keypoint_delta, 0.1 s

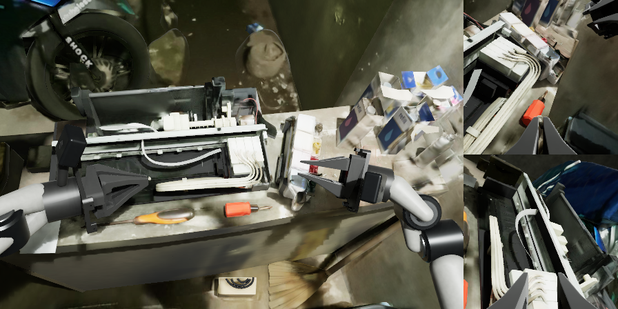R 162 523 250, -97 9 24, 16 -53 83, 18. L -108 511 213, 89 26 37, 45 -38 -81, 3. Camera 713, 6 88 46, 100 -7 0

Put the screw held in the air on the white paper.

R525515495502505514510507523 L481513487486517522487510514
